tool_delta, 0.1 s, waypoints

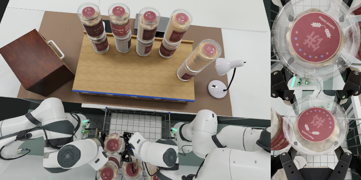R -59 819 -103, -64 76 4, 7 1 100, 84. L -137 808 -97, 17 99 -1, -6 0 -100, 82. Camera 970, 4 96 27, 100 -4 0

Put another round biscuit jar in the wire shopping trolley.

R505496496499504500491 L507501501500506502491
